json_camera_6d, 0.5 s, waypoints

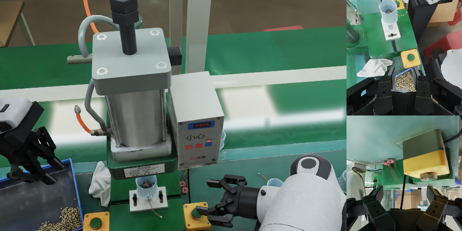R 86 215 821, -81 3 58, -42 66 -62, 75. L -272 126 697, 46 67 58, -14 70 -70, 31. Camera 844, 0 -67 -75
{"right": {"position": [0.086, 0.215, 0.821], "rotation": [0.404, 0.750, 0.525, -0.422, 0.661, -0.620], "gripper": 0.075}, "left": {"position": [-0.272, 0.126, 0.697], "rotation": [0.876, -0.247, -0.414, -0.136, 0.697, -0.704], "gripper": 0.031}}

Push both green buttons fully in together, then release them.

{"right": {"position": [0.085, 0.217, 0.831], "rotation": [0.409, 0.740, 0.533, -0.427, 0.672, -0.605], "gripper": 0.075}, "left": {"position": [-0.229, 0.204, 0.714], "rotation": [0.608, -0.375, -0.700, -0.300, 0.708, -0.640], "gripper": 0.003}}
